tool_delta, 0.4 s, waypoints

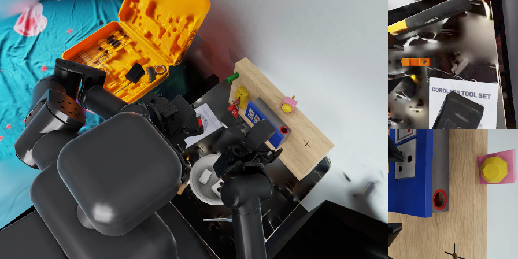R 239 935 432, 70 50 51, 59 0 -81, 76. L -59 1007 434, 10 99 -14, 82 0 57, 28. Camera 1086, 0 89 45, 100 0 0

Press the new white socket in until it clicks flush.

R498501493500500501499 L500500500500500500499
